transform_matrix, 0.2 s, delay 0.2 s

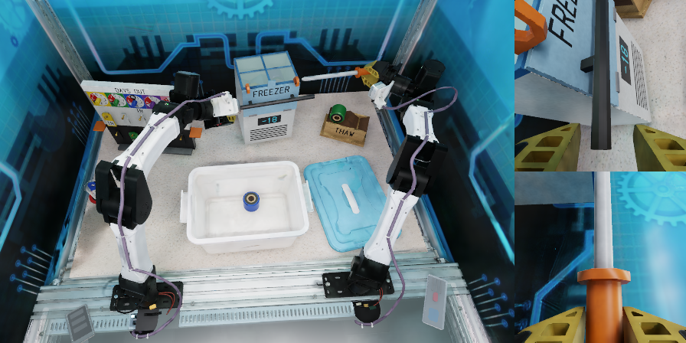R 581 -387 290, 62 78 0, 2 -1 100, 21. L 488 46 236, 47 -71 -53, -82 -12 -55, 35. Camera -183 2 945, 53 -3 -85, -5 -100 0
right matrix: -0.784 0.020 0.620 0.581 0.620 -0.013 0.785 -0.387 0.024 1.000 -0.002 0.290; gripper: 0.021
left matrix: -0.326 -0.823 0.465 0.488 -0.698 -0.123 -0.706 0.046 0.638 -0.554 -0.534 0.236; gripper: 0.035

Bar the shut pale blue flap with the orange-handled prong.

right matrix: -0.786 -0.002 0.619 0.576 0.619 0.001 0.786 -0.386 -0.002 1.000 0.000 0.295; gripper: 0.000
left matrix: -0.344 -0.816 0.465 0.476 -0.678 -0.126 -0.724 0.062 0.649 -0.564 -0.510 0.255; gripper: 0.036
